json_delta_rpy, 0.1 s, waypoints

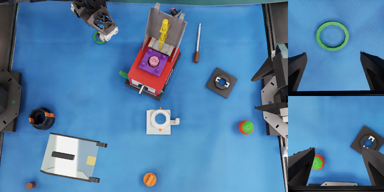R -14 -264 230, -2 49 -87, 100 5 1, 60. L 225 143 56, -2 3 -100, -70 -71 0, 67. Camera -153 3 790, 22 -1 -97, 1 -100 1

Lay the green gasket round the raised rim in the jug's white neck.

{"right": {"position": {"x": 4.0, "y": -2.9, "z": -3.0}, "rotation": {"roll": 1.0, "pitch": 0.5, "yaw": -2.4}}, "left": {"position": {"x": 0.7, "y": -1.4, "z": 10.2}, "rotation": {"roll": -1.0, "pitch": -0.5, "yaw": 0.4}, "grip": 1.00}}
